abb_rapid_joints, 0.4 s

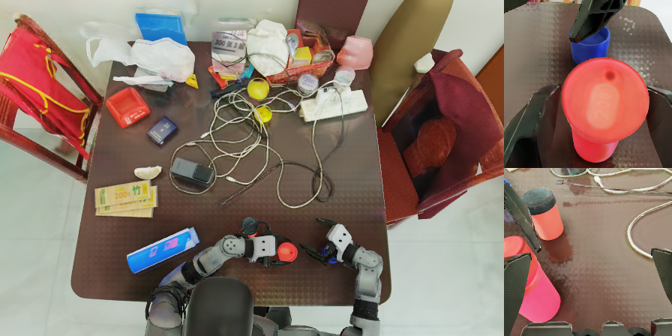R joints -10 -49 -17 -3 33 22 72, 268 -195 109, 47 80 -36, 83 -55 -13, 81. L joints -43 16 -38 -17 -18 45 -38, 215 -131 92, 3 -94 -34, -100 -3 0, 53. Camera 76 -40 1108, 35 2 -94, 6 -100 0
T_ROB_R: MoveAbsJ [-10.3,-49.3,-17.3,-2.9,33.5,21.6,71.9], vmax, fine, tool0;
T_ROB_R: g_MoveTo 81.2;
T_ROB_L: MoveAbsJ [-42.9,15.9,-38.4,-17.5,-18.0,44.7,-38.2], vmax, fine, tool0;
T_ROB_L: g_MoveTo 53.1;

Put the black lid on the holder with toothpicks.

T_ROB_R: g_MoveTo 81.8;
T_ROB_L: MoveAbsJ [-49.1,12.7,-40.3,-17.8,-18.0,55.9,-35.6], vmax, fine, tool0;
T_ROB_L: g_MoveTo 12.7;
